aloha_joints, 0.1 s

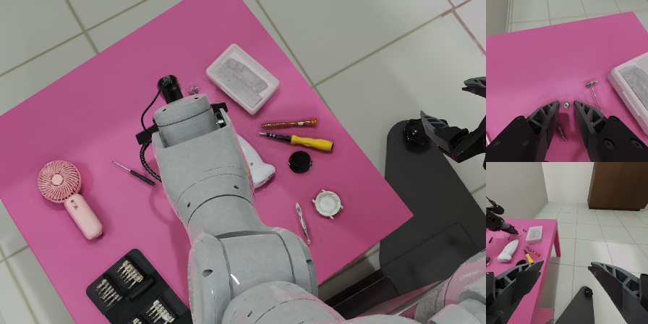R joints -138 -76 86 -108 9 2 -1, 253 -194 170, 80 14 -58, 15 -99 -3, 79. L joints 64 -87 -65 -28 -20 23 3, 481 154 12, 45 -6 -89, -12 -99 0, 22. Camera 81 246 1133, 24 -13 -96, -48 -88 0
[1.112, -1.514, -1.129, -0.481, -0.352, 0.408, 0.060, 0.28, -2.409, -1.323, 1.501, -1.879, 0.164, 0.034, -0.022, 1.00]

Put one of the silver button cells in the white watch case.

[1.112, -1.515, -1.129, -0.480, -0.352, 0.409, 0.060, 0.07, -2.409, -1.323, 1.501, -1.879, 0.164, 0.034, -0.022, 1.00]
